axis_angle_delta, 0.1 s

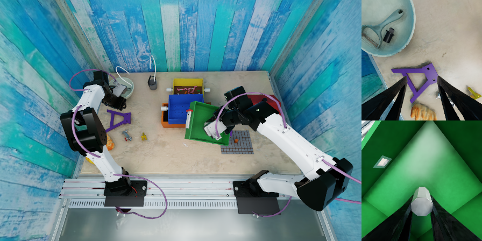R 242 -90 211, 24 56 -80, 64 53 56, 26. L 417 381 106, 31 -6 -95, -36 -93 -6, 58. Camera -108 22 852, 49 3 -87, 1 -100 -2

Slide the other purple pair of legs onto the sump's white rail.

right gripper: 0.0
left position: -1.8 -0.3 -0.9; rotation: -0.22 0.10 0.97 13.8; gripper: 5.8
